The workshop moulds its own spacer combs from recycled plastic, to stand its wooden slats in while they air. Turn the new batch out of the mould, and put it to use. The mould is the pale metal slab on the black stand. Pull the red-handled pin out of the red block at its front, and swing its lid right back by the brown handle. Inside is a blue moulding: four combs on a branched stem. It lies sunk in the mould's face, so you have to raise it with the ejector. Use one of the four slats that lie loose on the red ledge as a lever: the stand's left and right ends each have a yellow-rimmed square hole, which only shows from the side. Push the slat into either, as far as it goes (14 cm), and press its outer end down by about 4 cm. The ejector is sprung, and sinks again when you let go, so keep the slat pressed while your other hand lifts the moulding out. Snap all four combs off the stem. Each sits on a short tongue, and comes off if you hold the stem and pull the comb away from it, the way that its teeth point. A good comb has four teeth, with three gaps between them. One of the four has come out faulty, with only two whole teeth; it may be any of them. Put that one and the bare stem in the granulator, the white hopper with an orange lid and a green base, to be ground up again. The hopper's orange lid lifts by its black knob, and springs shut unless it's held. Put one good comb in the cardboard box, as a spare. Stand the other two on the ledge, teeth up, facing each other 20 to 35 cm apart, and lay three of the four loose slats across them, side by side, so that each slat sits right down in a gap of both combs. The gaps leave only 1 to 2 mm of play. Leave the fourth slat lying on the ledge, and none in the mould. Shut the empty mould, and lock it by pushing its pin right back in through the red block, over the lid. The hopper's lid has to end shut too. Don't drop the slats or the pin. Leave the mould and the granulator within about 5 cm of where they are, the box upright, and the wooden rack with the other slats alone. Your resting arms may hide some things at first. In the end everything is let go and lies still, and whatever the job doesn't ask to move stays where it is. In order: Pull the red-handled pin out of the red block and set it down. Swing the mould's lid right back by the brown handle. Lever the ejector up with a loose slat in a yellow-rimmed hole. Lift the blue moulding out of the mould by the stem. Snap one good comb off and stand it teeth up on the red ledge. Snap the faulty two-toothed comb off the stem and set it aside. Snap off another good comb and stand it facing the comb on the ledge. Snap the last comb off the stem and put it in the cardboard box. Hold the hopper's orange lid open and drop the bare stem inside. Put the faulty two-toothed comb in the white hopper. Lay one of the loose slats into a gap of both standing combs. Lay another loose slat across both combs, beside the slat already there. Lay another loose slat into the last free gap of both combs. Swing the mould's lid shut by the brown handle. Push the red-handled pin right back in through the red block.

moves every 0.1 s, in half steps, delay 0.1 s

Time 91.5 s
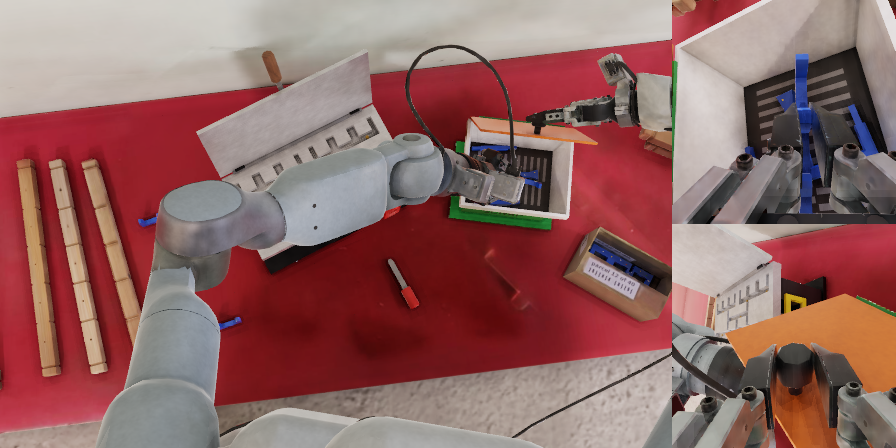C578 R576794352416554508553577535024e618717266 L582830336571569513477541412013e456736291

L502496500
hold
hold
hold
